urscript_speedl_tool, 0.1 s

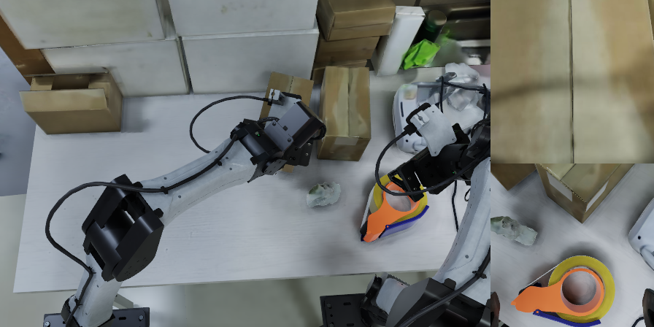R 304 776 341, -31 87 39, 80 2 60, 98. L 68 877 441, 13 80 58, 97 1 -22, 95. Camera 990, 0 92 40, 100 0 0

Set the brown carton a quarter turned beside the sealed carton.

speedl(in_tool([0.000, 0.000, 0.000, 0.00, 0.00, 0.00]), a=5) # right
rq_move(0) # right
speedl(in_tool([0.001, 0.034, 0.046, 0.10, 0.03, -0.13]), a=5) # left
rq_move(36) # left
